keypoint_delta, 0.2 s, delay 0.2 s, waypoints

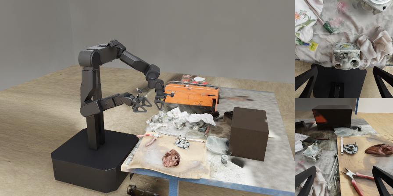R 3 649 1586, 89 31 -33, -35 0 -94, 99. L 103 716 1787, 10 99 -2, -23 0 -97, 99. Camera 855, 0 34 94, 100 0 0

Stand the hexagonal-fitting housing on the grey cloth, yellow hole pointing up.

R500500500 L511533496484501505491499504
